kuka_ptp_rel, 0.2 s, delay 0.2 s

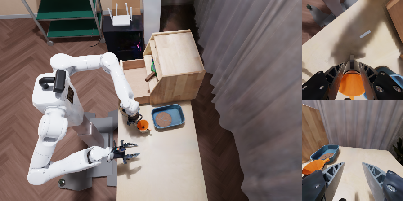R joints -129 -49 107 -130 44 21 -6, 416 -293 187, 93 15 -35, 16 -99 -1, 45. L joints 9 -79 11 -81 32 -49 -62, 419 -57 93, 8 -5 -100, 55 83 0, 35. Camera 472 -586 1431, 5 46 -89, 100 -9 1

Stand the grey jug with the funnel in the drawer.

R: GRIP(46.1)
L: PTP_REL {A1 -0.29, A2 -0.93, A3 2.03, A4 1.32, A5 1.19, A6 0.70, A7 2.50}
L: GRIP(35.7)
